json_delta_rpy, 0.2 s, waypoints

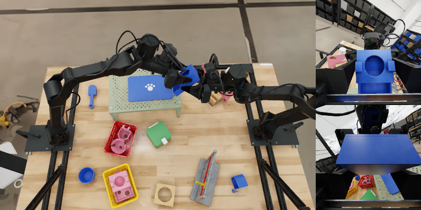R 133 -88 276, 4 100 7, 88 0 -47, 74. L 150 -103 310, -15 -94 -30, -89 0 45, 78. Camera -308 7 1020, 43 0 -90, -2 -100 -2

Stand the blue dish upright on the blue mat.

{"right": {"position": {"x": 0.1, "y": -0.1, "z": 0.1}, "rotation": {"roll": 0.0, "pitch": 0.0, "yaw": -0.1}, "grip": 0.42}, "left": {"position": {"x": 0.0, "y": -3.2, "z": -1.7}, "rotation": {"roll": -0.5, "pitch": 0.1, "yaw": 0.0}, "grip": 0.49}}
